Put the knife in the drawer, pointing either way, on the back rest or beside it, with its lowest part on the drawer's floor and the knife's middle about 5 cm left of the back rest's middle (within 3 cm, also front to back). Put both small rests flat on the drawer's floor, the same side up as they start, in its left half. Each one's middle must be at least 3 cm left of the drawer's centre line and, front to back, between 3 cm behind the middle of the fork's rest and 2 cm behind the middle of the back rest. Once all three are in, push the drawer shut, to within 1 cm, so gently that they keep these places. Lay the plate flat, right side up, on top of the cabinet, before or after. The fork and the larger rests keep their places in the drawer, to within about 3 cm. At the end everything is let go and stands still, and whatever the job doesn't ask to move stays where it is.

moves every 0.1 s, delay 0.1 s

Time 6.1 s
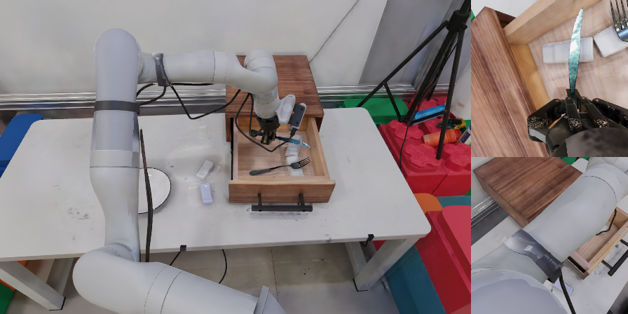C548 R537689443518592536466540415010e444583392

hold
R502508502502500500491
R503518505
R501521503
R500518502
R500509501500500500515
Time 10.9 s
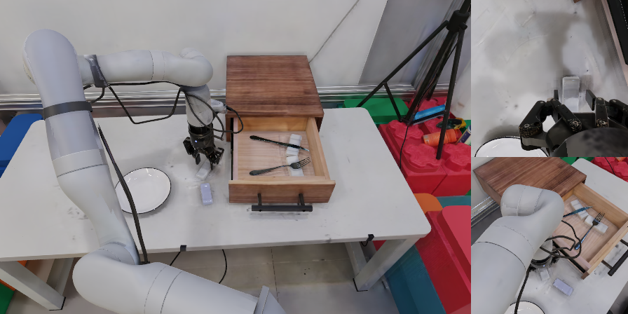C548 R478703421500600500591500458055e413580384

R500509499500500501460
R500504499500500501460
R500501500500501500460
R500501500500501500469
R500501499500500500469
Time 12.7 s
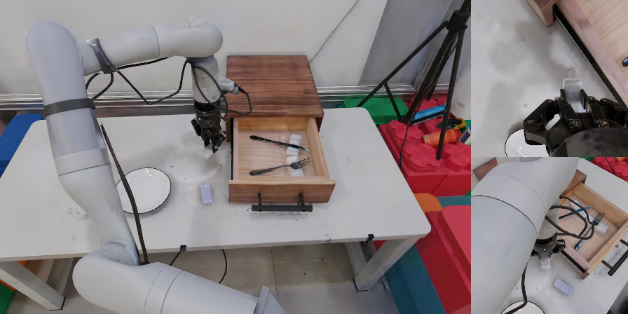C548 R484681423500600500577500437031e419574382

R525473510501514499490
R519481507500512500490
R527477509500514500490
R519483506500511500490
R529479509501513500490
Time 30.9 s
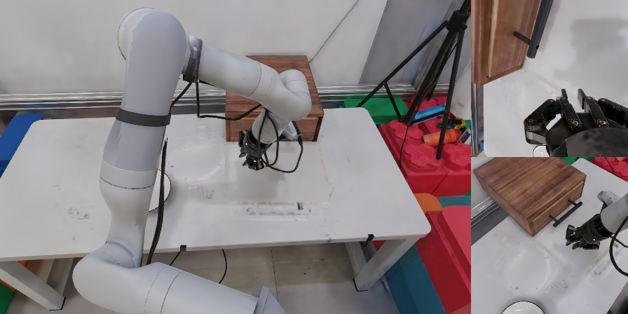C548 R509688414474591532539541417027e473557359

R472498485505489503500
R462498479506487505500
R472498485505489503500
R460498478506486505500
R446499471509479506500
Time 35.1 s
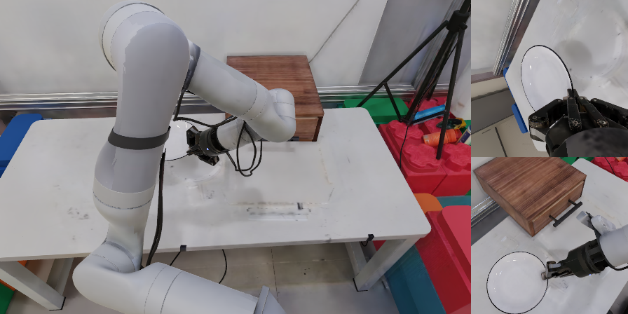C548 R471669410443571541557570458004e476548339

R543486539501510500496
R543488540501510500496
R543488540501510500496
R544488540501510501496
R544489540501510501496
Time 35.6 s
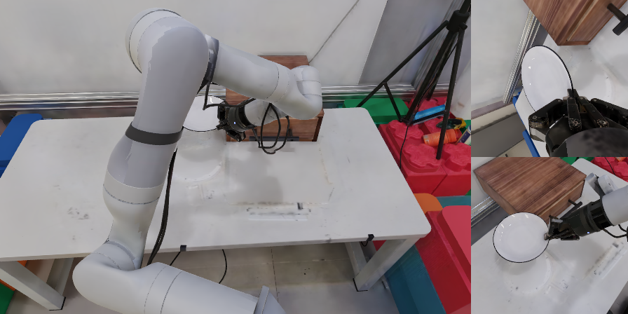C548 R493662430452571552548571448004e482553346

R544490540500510500496e511516521
R543490539500510500496e510517522
R543491540501510500496
R543492540501511500496
R544494540501511500496
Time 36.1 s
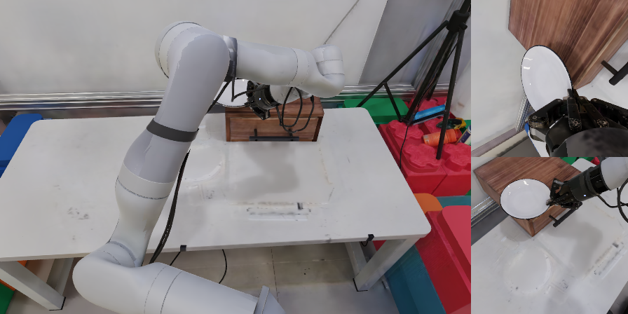C548 R516657451462570561536572440004e488562356

R544496541501511500496
R542503538501512500496
R539509536501512500497
R524516523500507500496
R511519511
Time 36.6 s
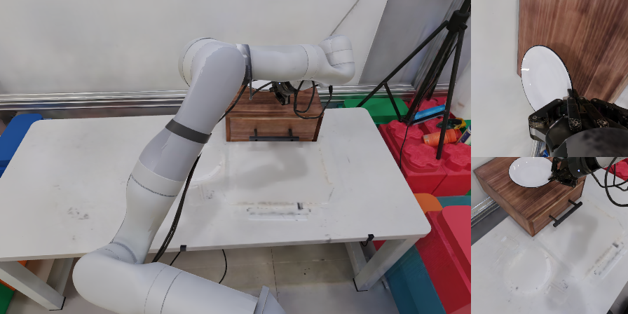C548 R537657470476569568523572435004e494572365

R503512504
R502502502e499503505
R500496502
R500497502
R499497502
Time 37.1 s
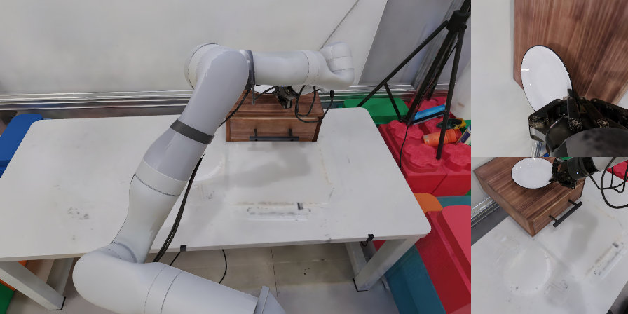C548 R539662471476569568522572434004e495575368

R499497502
R500498501
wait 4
R500504501498501499497
R499509501497501499496
R498512501
R500513499
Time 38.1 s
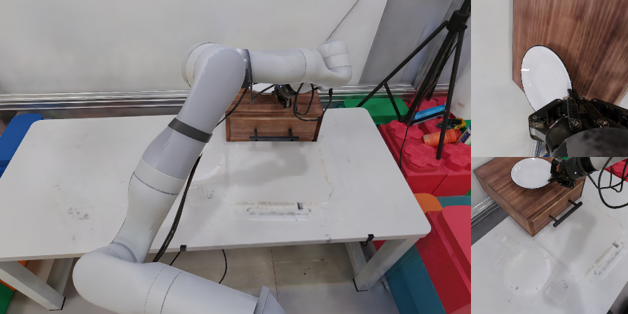C548 R538663472478571567523571433004e494575369

R500509499499500500522
R500504499499500500522
R500502499500500500516
R500503499
R500504499
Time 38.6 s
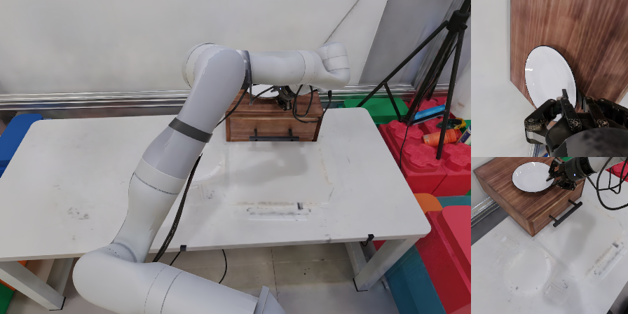C548 R538665472478571567523571433025e494576370

R500504498
R500503498
R500503499
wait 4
R503489492
R505477484
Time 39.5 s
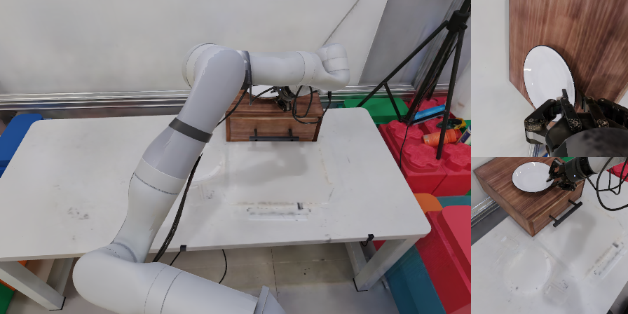C548 R538665471477571567523570433025e494575369

R509458479500500500525
R509445478500500499525
R508449483501500499515
R505459489
R503479494
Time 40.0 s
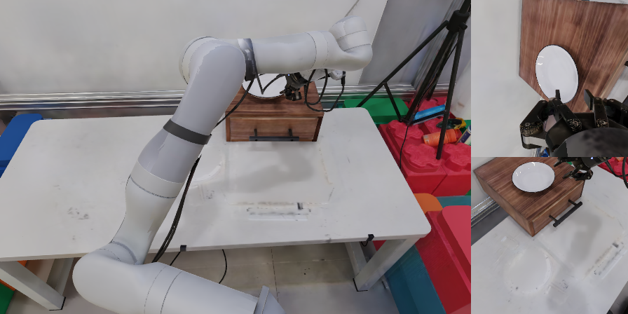C548 R541645462477571566522570432049e494569362

R502493498
hold
hold
hold
hold
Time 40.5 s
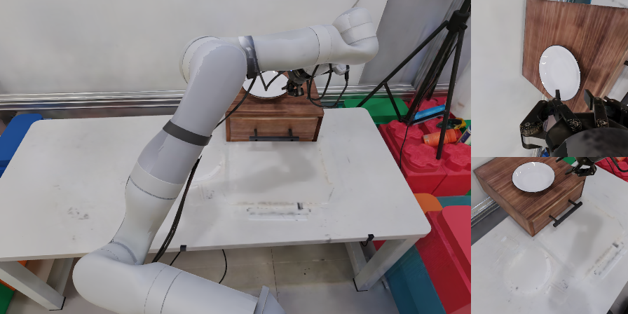C548 R542642461477571567523570433049e495568360

hold
hold
hold
hold
hold
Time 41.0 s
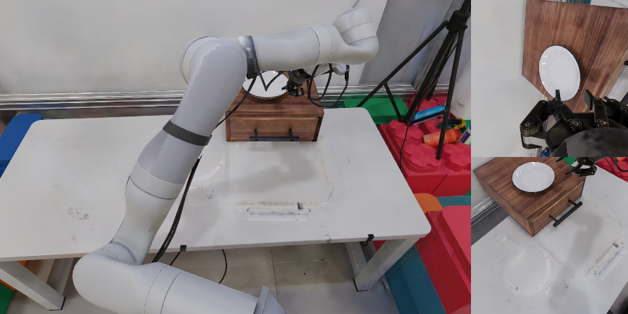C548 R542642461477571567523570433049e495568360

hold
hold
hold
hold
hold
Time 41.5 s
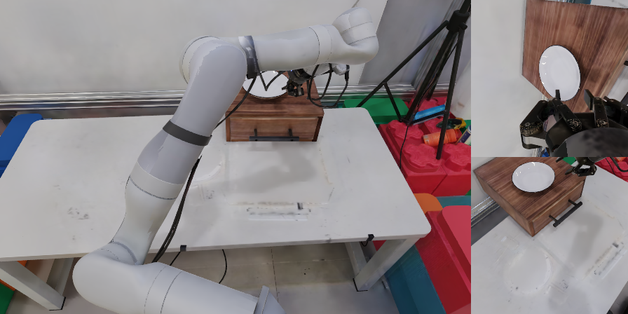C548 R542642461477571567523570433049e495568360

done
